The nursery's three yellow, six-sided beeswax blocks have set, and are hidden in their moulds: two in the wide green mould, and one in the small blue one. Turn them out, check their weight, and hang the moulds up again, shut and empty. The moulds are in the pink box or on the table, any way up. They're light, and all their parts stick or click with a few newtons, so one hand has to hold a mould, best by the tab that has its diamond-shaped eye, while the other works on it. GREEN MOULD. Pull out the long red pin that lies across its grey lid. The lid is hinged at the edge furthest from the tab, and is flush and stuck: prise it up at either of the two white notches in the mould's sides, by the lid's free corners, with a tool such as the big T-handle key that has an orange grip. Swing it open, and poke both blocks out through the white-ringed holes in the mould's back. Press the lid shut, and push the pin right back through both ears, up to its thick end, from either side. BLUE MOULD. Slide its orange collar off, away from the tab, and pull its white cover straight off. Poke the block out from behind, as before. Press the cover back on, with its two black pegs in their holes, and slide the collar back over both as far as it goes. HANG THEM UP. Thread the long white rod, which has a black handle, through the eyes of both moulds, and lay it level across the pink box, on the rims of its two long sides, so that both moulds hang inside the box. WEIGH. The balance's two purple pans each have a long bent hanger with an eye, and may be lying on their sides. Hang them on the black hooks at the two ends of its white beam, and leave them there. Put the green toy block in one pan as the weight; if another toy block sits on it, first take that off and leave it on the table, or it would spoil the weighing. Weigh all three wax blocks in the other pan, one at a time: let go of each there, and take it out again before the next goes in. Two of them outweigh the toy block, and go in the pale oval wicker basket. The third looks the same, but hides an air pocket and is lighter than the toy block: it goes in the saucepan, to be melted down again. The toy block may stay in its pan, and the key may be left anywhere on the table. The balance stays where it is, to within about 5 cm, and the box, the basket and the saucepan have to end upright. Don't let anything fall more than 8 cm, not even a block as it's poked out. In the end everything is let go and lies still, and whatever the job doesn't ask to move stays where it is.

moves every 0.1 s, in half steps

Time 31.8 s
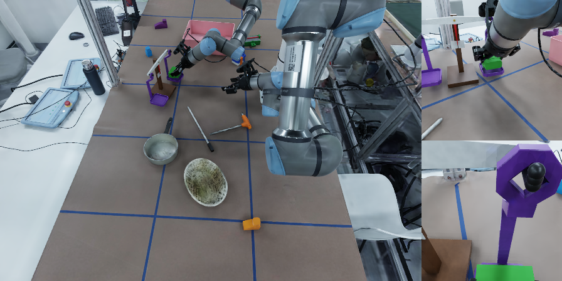C553 R448736548433571524533499595063 L523717500431552549558500581078

R488542501
R494538498
R496538498
R498528496
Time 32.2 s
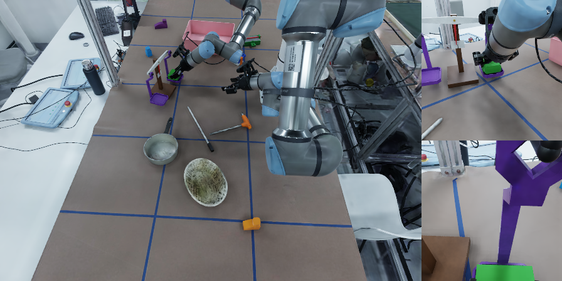C553 R447741549433571524533499594063 L523717500431552549558500581078

R500518494
R502510494498500500514
R502504494498500500513
R502502494498500500513
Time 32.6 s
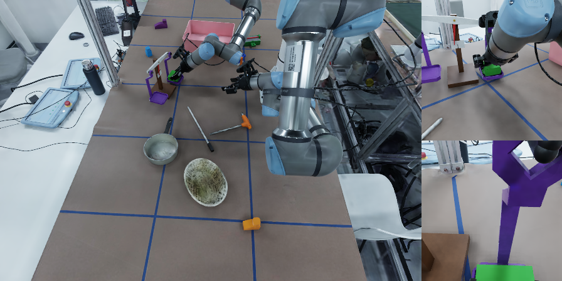C553 R447743549433571524533499594064 L523717500431552549558500581078

R502500494498500500513
R502500494498500500510
R502500496
hold
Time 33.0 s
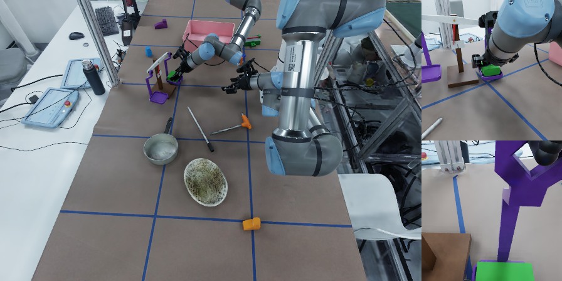C553 R447743548433571524533500594076 L523717500431552549558500581078

hold
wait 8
R520478495
R541456486
R569434485500498500500
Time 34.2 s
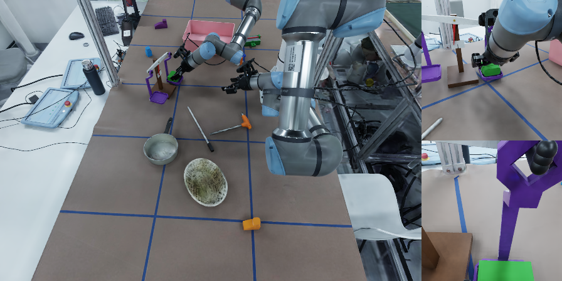C553 R448742547433571523533500594076 L523717500431552549558500581078

R589420486500494500500
R615424515500484500494
R634430542500472502494
R651440571502462502487
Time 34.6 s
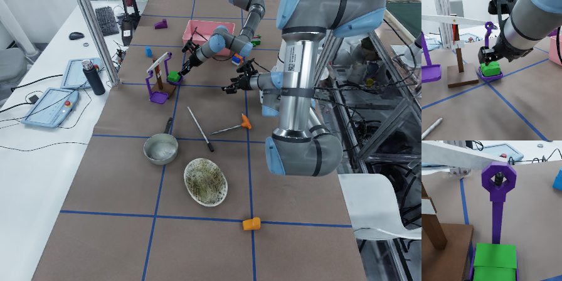C553 R459733547433571521529500596076 L523717500431552549558500581078

R664446591502454502487
R671450605500448500486
R675452610500446500487
R679458614500444500487
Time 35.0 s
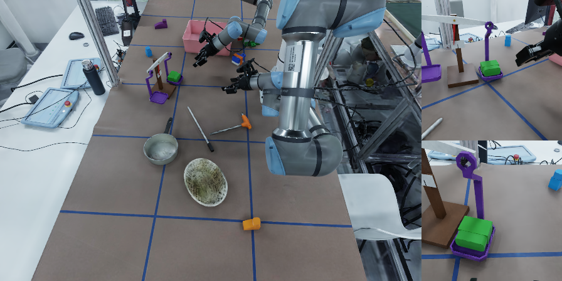C553 R479727558430571507510499600062 L523717500431552549558500581078

R679462616500442500488
R681472616500442500489
R681480616500442500489
R681492616500442500495
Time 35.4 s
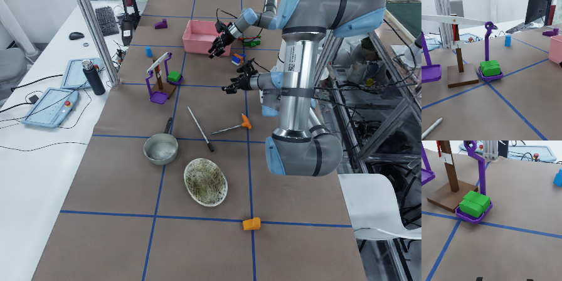C553 R501724572430571490486499599050 L523717500431552549558500581078

R681502616500442500495
R681514616500444502500
R681522616500444502500
R679530616500444502500
